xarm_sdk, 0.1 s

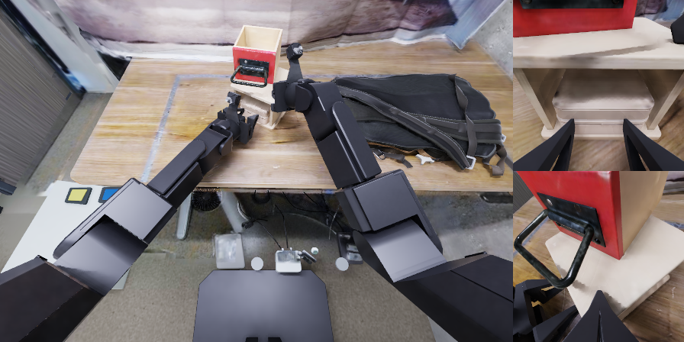R 680 -25 123, 71 46 -53, 41 -89 -21, 0. L 683 47 43, 83 -50 -25, -52 -86 1, 49. Base. Camera 218 24 509, 50 0 -87, 0 -100 0
right.set_servo_cartesian([680.1, -24.9, 123.4, -158.2, -55.0, 6.5])
right.set_gripper_position(0)
left.set_servo_cartesian([683.4, 47.0, 42.5, 178.3, -75.5, -29.6])
left.set_gripper_position(417)
base.move(0.0, 0.0, 0.0)

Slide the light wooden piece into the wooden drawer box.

right.set_servo_cartesian([677.9, -26.8, 111.7, -159.0, -53.7, 7.0])
left.set_servo_cartesian([690.3, 43.5, 43.2, 178.3, -75.5, -29.6])
left.set_gripper_position(425)
base.move(-0.1, 0.0, 0.0)
